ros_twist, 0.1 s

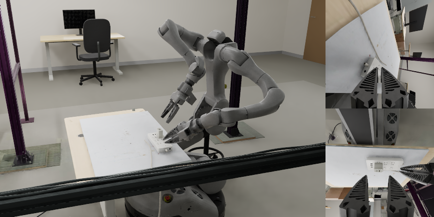R 356 83 143, 59 0 -81, 0 100 0, 77. L 400 217 69, 54 -62 -57, 37 -44 82, 11. Camera 950 1693 830, -32 -88 -34, -94 34 0

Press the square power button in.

right_twist: {linear: {x: 0.000, y: 0.000, z: 0.000}, angular: {x: 0.00, y: 0.00, z: 0.00}}
right_gripper: {position: 0.078}
left_twist: {linear: {x: -0.046, y: 0.036, z: 0.063}, angular: {x: 0.02, y: 0.03, z: 0.03}}
left_gripper: {position: 0.054}
